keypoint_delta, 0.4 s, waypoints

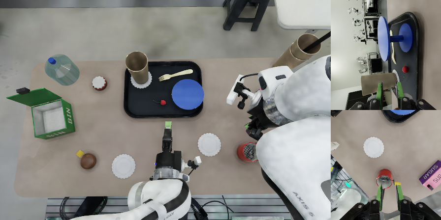R 252 599 115, -1 100 -1, 51 1 86, 28. L 4 767 134, 5 28 96, 0 96 -28, 26. Camera 875, -1 97 25, 100 1 0

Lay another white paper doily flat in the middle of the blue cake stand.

R500500500500500500500500500 L385479428457575436446601463
